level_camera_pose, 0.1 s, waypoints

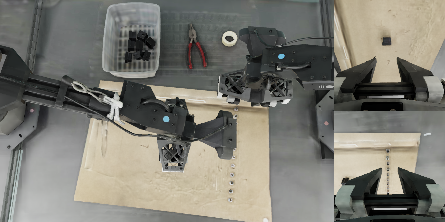R 161 684 193, 0 100 -2, 99 0 -11, 27. L -13 685 95, -2 100 -1, -4 -1 -100, 39. Camera 788, -4 97 24, 100 4 0
R540671298500600498599500489027 L497671274498600499496499400039

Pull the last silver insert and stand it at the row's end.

R540670298499600498599501489028 L498668274502600499496499400040
